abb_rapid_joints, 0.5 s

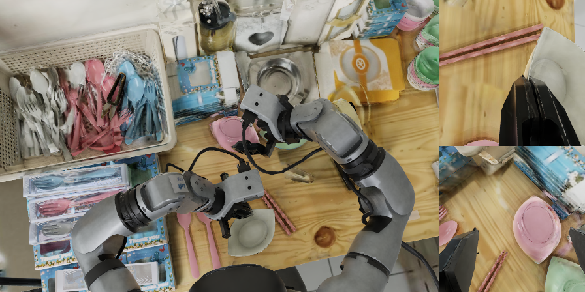R joints -72 -53 31 2 58 74 35, 338 -70 115, 26 61 -75, 82 -55 -17, 79. L joints -79 39 -53 -15 -86 75 -12, 186 -50 68, -22 -61 -76, -95 -5 31, 2. Camera 106 23 907, 25 -5 -97, -18 -98 0
T_ROB_R: MoveAbsJ [-72.1,-52.8,31.2,2.4,57.7,73.9,35.2], vmax, fine, tool0;
T_ROB_R: g_MoveTo 78.9;
T_ROB_L: MoveAbsJ [-79.2,39.1,-53.1,-15.2,-85.9,75.0,-12.4], vmax, fine, tool0;
T_ROB_L: g_MoveTo 1.5;

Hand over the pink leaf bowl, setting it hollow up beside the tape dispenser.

T_ROB_R: MoveAbsJ [-75.2,-47.1,39.1,5.2,50.8,73.0,32.1], vmax, fine, tool0;
T_ROB_R: g_MoveTo 79.8;
T_ROB_L: MoveAbsJ [-82.2,33.0,-56.9,-11.9,-94.2,77.7,-1.4], vmax, fine, tool0;
T_ROB_L: g_MoveTo 0.0;
